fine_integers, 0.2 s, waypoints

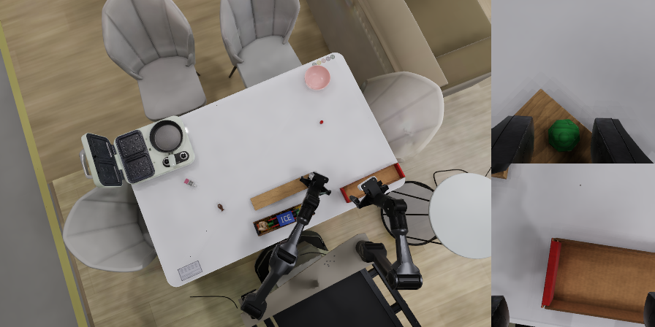R 254 -349 162, 37 7 -93, 17 -99 0, 75. L 391 -231 30, 40 -54 -74, -80 -60 1, 28. Camera 401 135 1497, 13 -5 -99, -42 -91 -1
25401,-34947,16182,-30388,-2625,-5921,7460,39142,-23085,3041,23852,-11852,9094,2780

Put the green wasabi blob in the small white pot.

25395,-34940,16159,-30394,-2636,-5920,7588,39153,-23099,3056,23844,-11848,9106,1945
